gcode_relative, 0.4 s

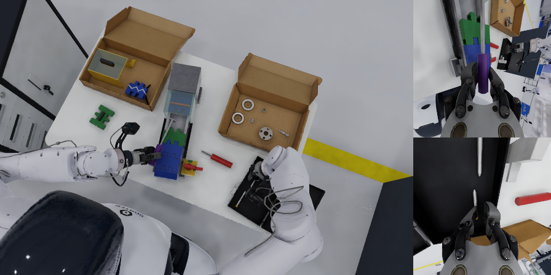R 416 -302 24, -17 24 -95, 17 96 21, 14. L 339 62 153, 50 -59 -63, 5 -71 70, 24. Camera 174 -186 1321, 24 9 -97, 36 -93 1

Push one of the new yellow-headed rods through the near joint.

T1 G91 G1 X0.2 Y-1.3 Z-0.4 A-0.1 B0.1 C0.1 S0.0
T2 G91 G1 X0.0 Y0.0 Z0.0 A0.0 B0.0 C0.0 S7.0
